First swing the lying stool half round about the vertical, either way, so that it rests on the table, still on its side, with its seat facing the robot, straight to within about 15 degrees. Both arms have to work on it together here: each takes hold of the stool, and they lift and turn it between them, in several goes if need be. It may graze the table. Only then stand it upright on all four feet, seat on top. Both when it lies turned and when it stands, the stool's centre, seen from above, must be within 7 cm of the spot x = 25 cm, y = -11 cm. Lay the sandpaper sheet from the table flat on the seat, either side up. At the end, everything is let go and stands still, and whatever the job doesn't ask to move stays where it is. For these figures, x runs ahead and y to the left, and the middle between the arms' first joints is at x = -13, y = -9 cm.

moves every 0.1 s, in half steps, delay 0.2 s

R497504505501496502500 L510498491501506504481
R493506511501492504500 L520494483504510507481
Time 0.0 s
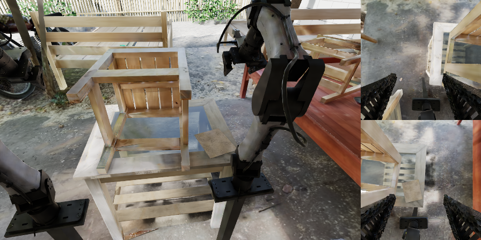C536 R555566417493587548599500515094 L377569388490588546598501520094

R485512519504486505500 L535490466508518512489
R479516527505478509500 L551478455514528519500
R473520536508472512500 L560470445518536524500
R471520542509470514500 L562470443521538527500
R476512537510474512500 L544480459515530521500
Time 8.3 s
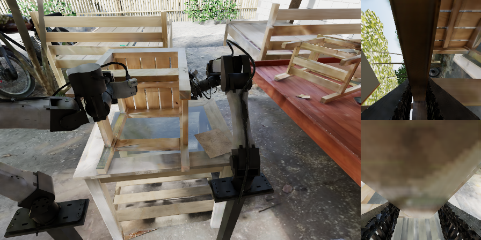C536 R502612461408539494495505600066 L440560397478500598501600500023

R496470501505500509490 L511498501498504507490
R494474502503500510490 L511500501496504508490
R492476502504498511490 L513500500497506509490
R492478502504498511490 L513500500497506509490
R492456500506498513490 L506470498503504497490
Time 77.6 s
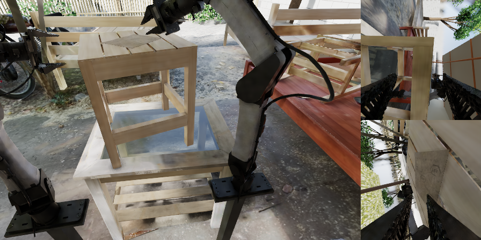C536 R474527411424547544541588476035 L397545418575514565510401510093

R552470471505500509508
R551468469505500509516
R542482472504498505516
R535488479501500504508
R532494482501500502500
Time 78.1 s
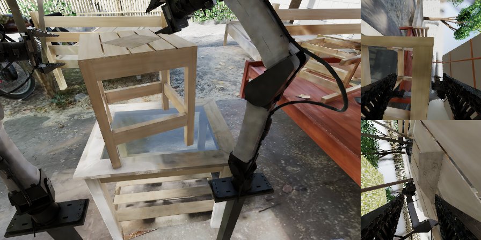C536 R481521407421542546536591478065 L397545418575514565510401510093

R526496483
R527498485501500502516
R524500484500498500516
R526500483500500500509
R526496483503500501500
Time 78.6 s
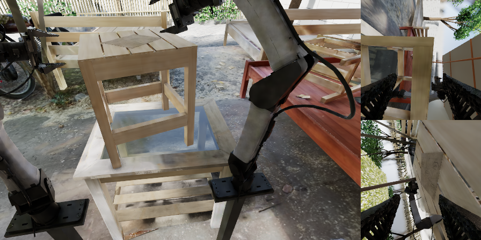C536 R484518405420539546533592479081 L397545418575514565510401510093

R526496483
R525498486
R517502488
R513504489
R513504489
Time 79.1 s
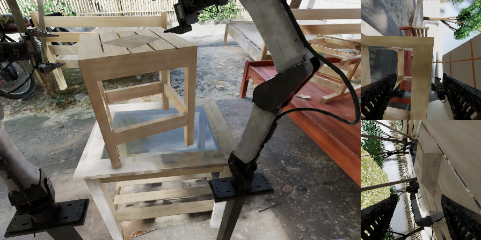C536 R487517404420537547531593480085 L397545418575514565510401510093

R513504489
R512504492
R512504492
R507504496
R502506499
R499506503
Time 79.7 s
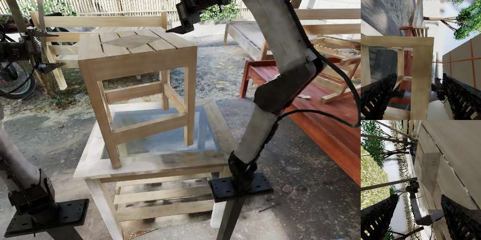C536 R488517403420537547531593481085 L397545418575514565510401510093

R499506503
R499504503
hold
hold
hold
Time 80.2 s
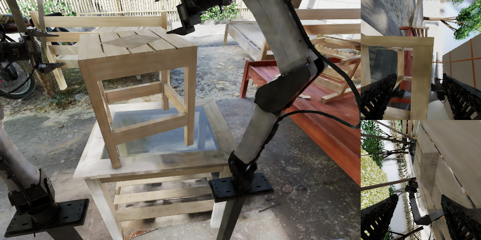C536 R489517403420538546532593480085 L397545418575514565510401510093

hold
hold
hold
hold
hold
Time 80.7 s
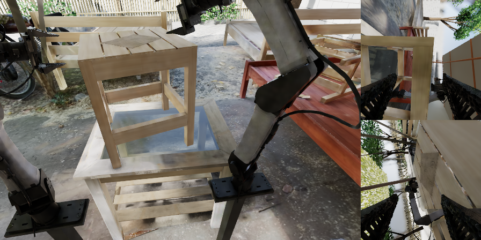C536 R489517403420538546532593480085 L397545418575514565510401510093

hold
hold
hold
hold
hold
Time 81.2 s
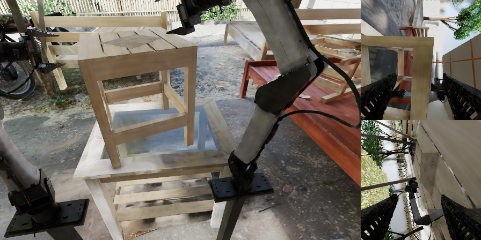C536 R489517403420538546532593480085 L397545418575514565510401510093

done
